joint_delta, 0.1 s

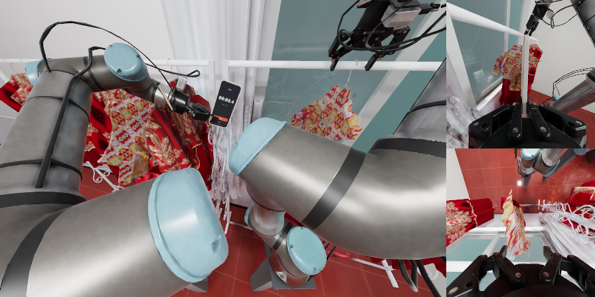R joints 44 -102 59 -66 -83 -27, 379 -406 1744, 32 -15 -94, 32 95 -4, 88. L joints -66 -73 -93 -141 37 -58, 360 34 1593, 0 -87 -49, -98 -9 16, 10. Camera -113 -5 1851, 75 2 -66, 0 -100 -3

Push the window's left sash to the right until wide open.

R321449654389587358500 L500500500500500500490
